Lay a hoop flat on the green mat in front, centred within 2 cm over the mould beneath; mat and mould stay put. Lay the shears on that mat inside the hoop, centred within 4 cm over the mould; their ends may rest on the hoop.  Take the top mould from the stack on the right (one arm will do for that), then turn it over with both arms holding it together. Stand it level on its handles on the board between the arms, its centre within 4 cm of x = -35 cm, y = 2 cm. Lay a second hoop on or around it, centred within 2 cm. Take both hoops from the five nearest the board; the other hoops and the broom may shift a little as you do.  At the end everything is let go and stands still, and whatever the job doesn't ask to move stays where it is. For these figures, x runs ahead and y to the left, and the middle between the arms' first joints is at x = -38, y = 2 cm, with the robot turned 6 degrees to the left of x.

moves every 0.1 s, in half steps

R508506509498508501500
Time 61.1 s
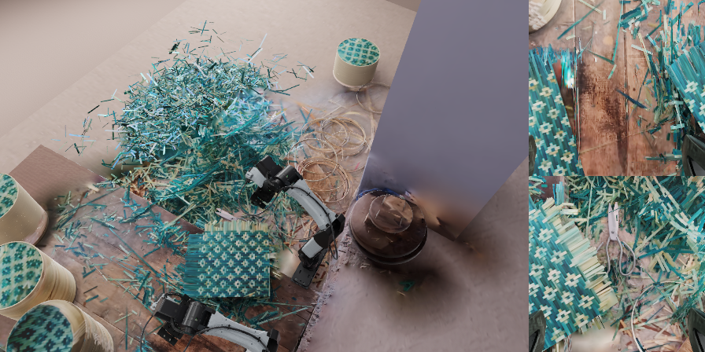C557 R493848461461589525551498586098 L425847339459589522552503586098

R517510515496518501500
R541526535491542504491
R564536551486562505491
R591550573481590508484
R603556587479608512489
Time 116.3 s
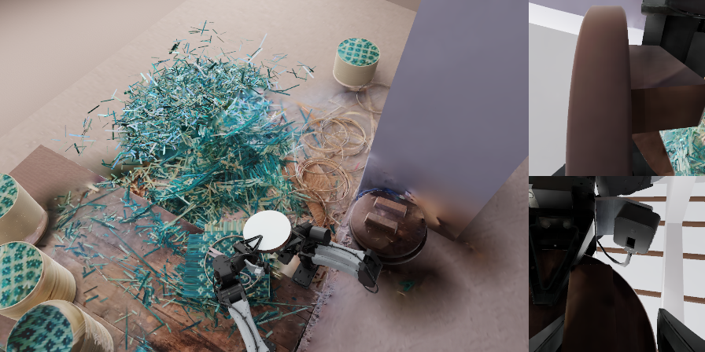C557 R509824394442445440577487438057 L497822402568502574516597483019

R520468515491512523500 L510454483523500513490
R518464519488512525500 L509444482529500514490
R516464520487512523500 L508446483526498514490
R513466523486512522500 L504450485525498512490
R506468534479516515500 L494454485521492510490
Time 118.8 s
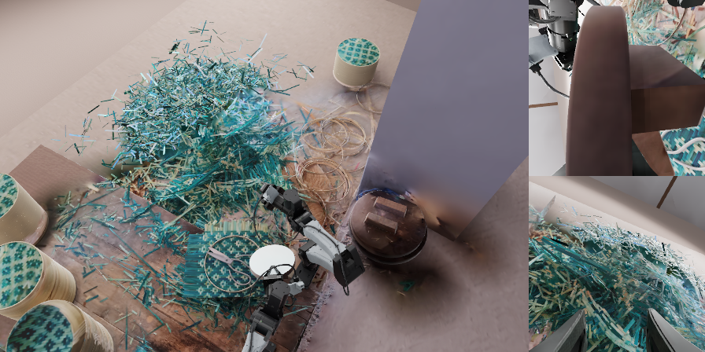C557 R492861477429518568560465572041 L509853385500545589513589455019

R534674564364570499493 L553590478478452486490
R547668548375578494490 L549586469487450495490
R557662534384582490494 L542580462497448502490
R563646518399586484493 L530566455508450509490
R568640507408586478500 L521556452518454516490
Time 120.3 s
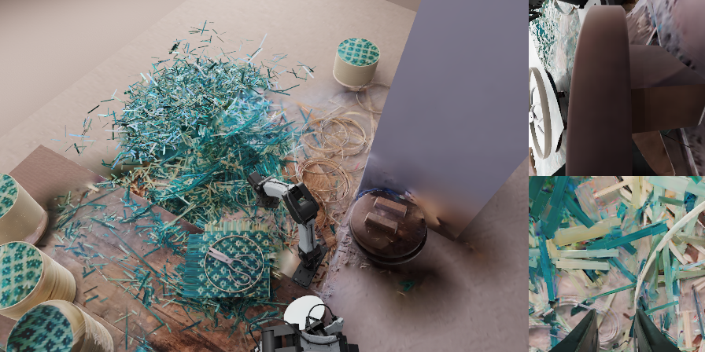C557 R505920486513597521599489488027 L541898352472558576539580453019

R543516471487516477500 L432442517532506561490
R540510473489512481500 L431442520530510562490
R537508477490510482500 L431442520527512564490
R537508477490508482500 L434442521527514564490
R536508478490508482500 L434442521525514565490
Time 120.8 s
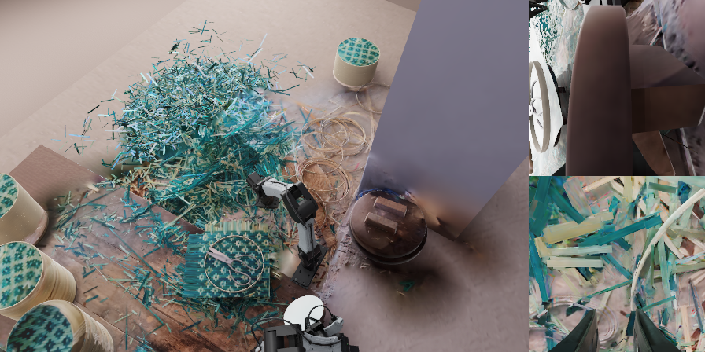C557 R506920485516597519598487485027 L541898352470557577541580457019

R536508478490508482500 L434442521526514567490
R531508481492506484500 L434442521525514565490
R523506484494504487500 L437440521523514562490
R515502490495502493500 L442438518518514555490
R508500494 L451436517516512552490
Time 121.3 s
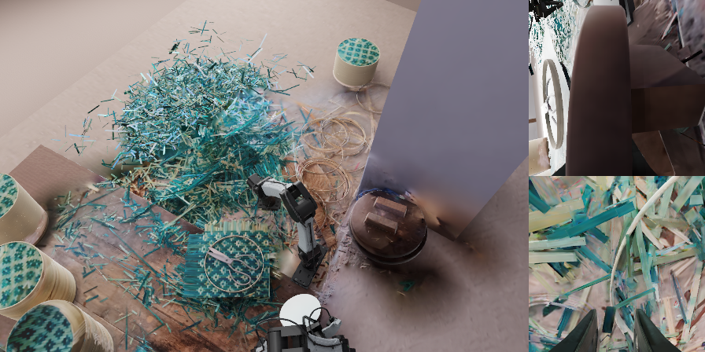C557 R510921483523596515596479483027 L537898353466550580533586461019

L459440514513512547490
L462448511509510542490
L464456508507508539490
L466464504502504535490
L468472500500502532490
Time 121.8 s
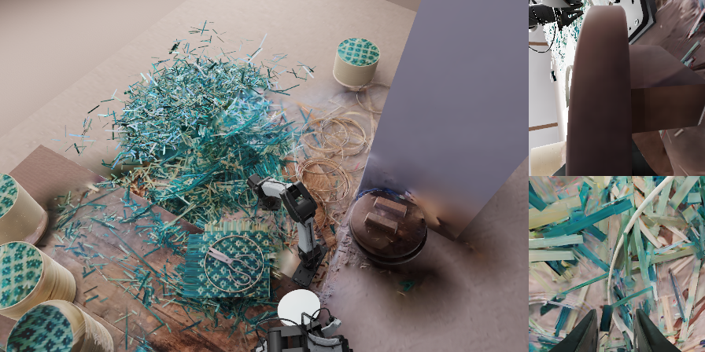C557 R511921483524596514596479483027 L536894355466541584524591465019

L472478498498500526490
L476482497497500521490
L482486498497498517490
L484490498497498514490
L489494498497498509490
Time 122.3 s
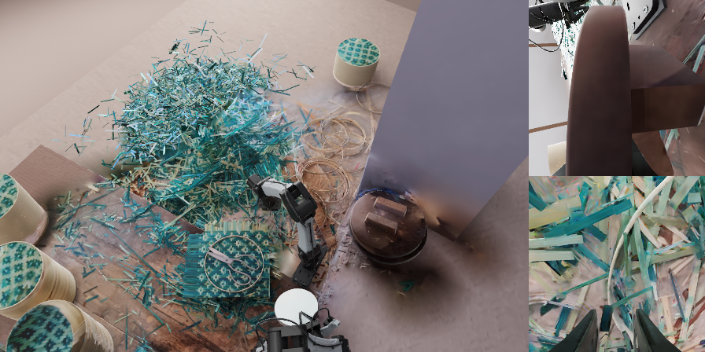C557 R511921483524596514596479483027 L533891355463538585516592465019

L492496498496498505490
L496500498
hold
hold
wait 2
R499510498 L496508501
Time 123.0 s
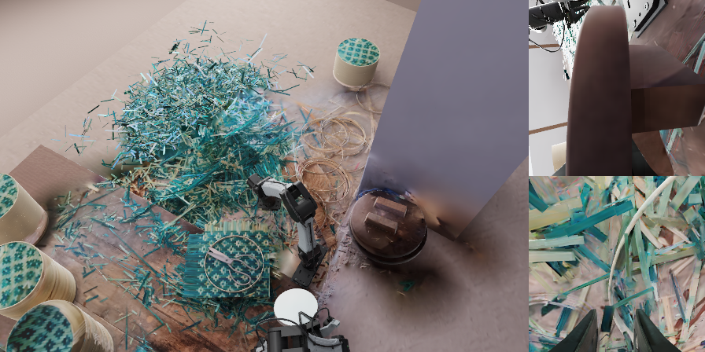C557 R510921483524596515596479483027 L533891355463538585514592465019

R499520498 L492514503
R499544496 L486534507
R501566494 L480554514
R503572498 L478562517
R505566504 L485562520502500492490
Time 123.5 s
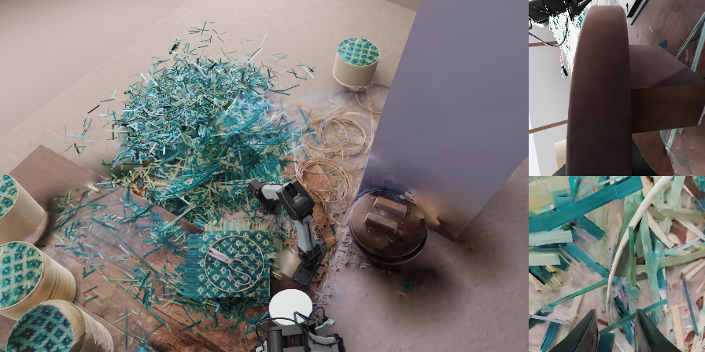C557 R512930481525596513596478484027 L528896356459538583510592463019

R501544512 L497550517502502489490
R499530513 L504542517505504489490
R498520508 L512532514505504489490
R499514503 L512528511506504491490
R502512499 L512522511507504493490
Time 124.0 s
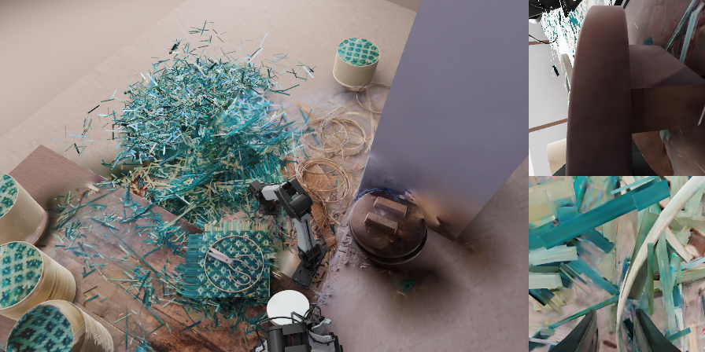C557 R511934483523596516597480483027 L526901357460540582512591461019

R502512496 L511518509507504493490
R504512495 L508516509507504493490
R504512495 L508516509507502493490
R504508495 L510514508507502493490
R502504496 L510514508506502491490
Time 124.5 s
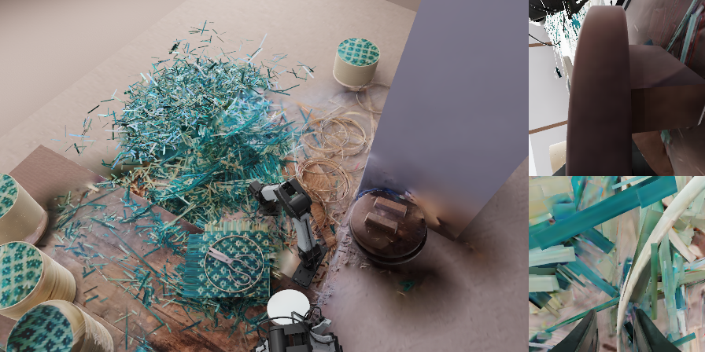C557 R511935483523596515596479484027 L527902358461538584511592463019

L509514506504502492490
R503502498 L508512504503500491490
L507512503500500493490
L504510499498498494490
L503508498
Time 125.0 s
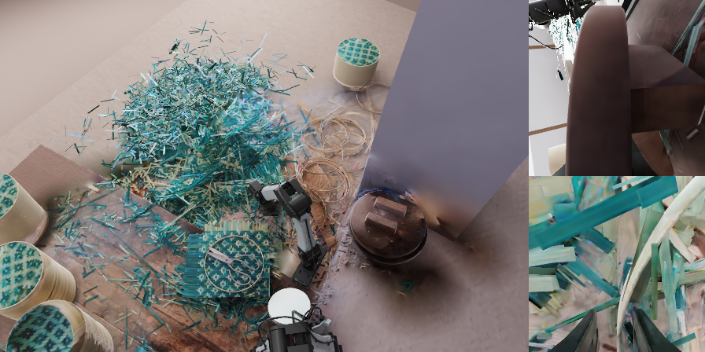C557 R511935483523596515596479484027 L527902359462537585512593465019

L502508496
L502508496
L502508496
L502508496
L502508496
L502508496
L502508496
L502508496
L503508498
L503506498
R502502499500500500473 L504506495494498495522
R502502499500500500473 L504506492490498492522
R500488500500500500491 L505512487478498489538
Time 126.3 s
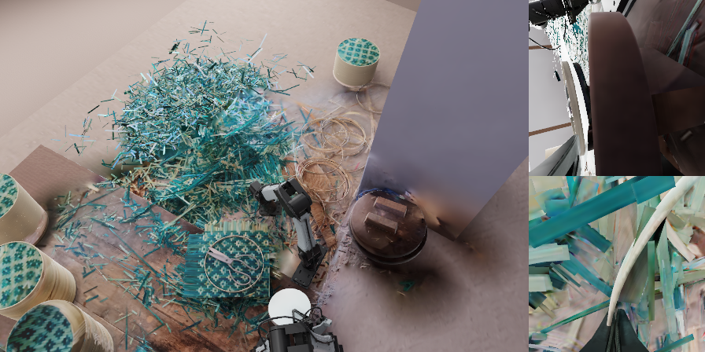C557 R512935483523596515596479484003 L528903359463539584513592463045

R498474501 L504512481468498485521
R498438501 L505514475458498480531
R497400502 L501518470452498482520
R492366510 L499524470451498485528
R492350513507500503498 L497526468452500487518
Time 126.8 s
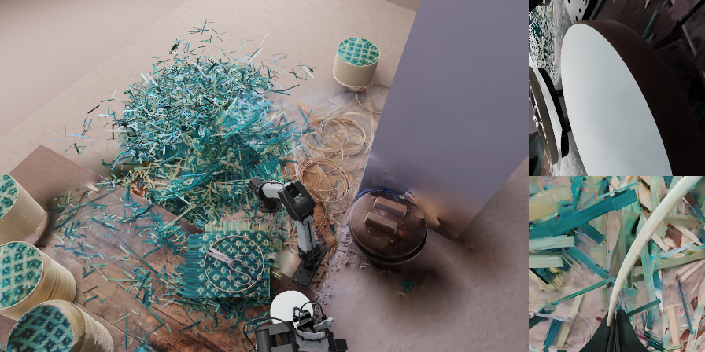C557 R511924483523596514596479484003 L531906356469560573524580445093

R498368504 L495522475466500492510
R506392491 L491514480477500494500
R510422486 L489514483484500498500
R509438489 L488512486487498499500
R505452494 L489510488489496498500
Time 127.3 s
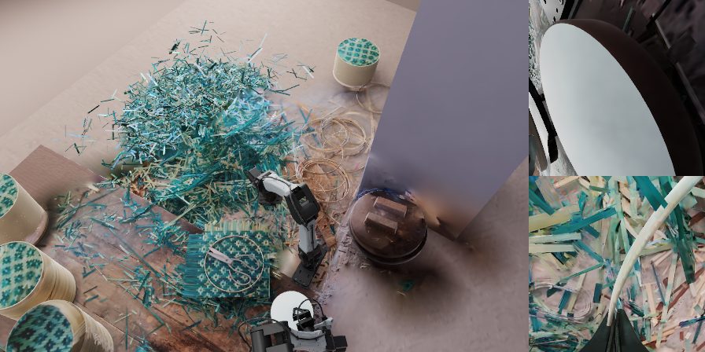C557 R511910483525596512596477484003 L531907354471567568524574437098

R500460500 L489508488491496497500
R498464504507500503498 L490506490492496496500
R496464508508500504498 L493504493495498496500
R494466509509500506498 L496502498
R492466510511500505498
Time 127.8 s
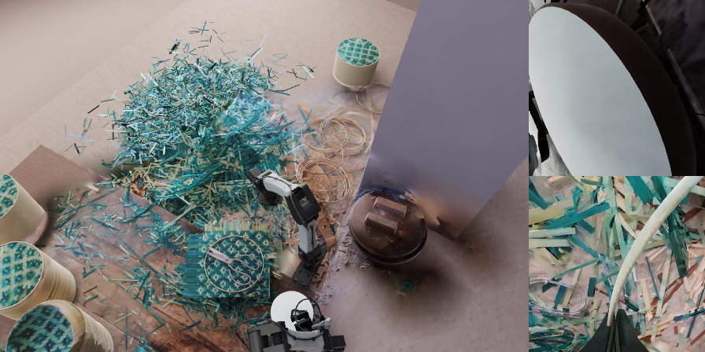C557 R512909482525596512596477484003 L530908353471570565526571435098

R494470509508500504498
R496482505
R501494502
hold
hold
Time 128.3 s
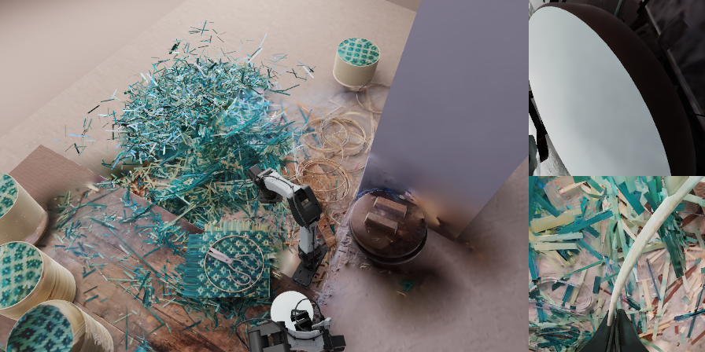C557 R511905483523596514596479484003 L530908353471570565527571435098

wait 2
R496492498502498499498 L502492496
R489482495500494500498 L505488489
R471454479501484502498 L510474476
R452430465499472503498 L516460467499498498500
R419424434499458506498 L521438459493498497500
